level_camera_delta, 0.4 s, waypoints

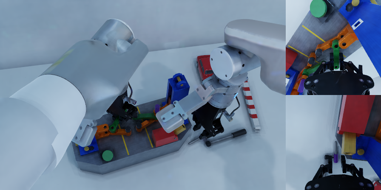R 140 676 338, -12 99 -6, -48 0 87, 18. L -56 639 354, 0 100 2, -87 -1 49, 11. Camera 731, 0 84 55, 100 0 0

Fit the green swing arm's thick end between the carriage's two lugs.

R500500500500500500499 L486501496499499501489
